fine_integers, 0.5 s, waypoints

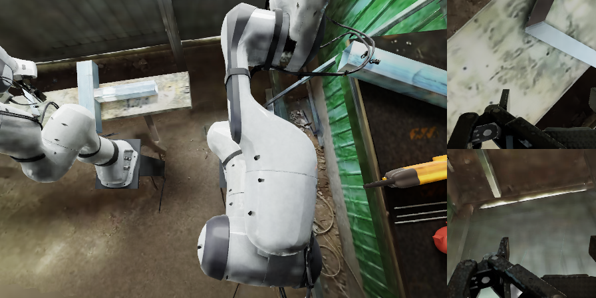R 347 -352 407, 49 0 -87, 3 100 2, 88. L 279 657 83, -11 31 -95, 56 80 20, 87. Camera -113 -212 948, 14 0 -99, -1 -100 0
34738,-35223,40654,463,26325,182,8760,27861,65672,8271,-8402,-27984,-3938,8727

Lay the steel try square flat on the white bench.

34739,-35221,40655,463,26324,182,8763,19438,74013,7165,-14525,-23976,-2772,8780
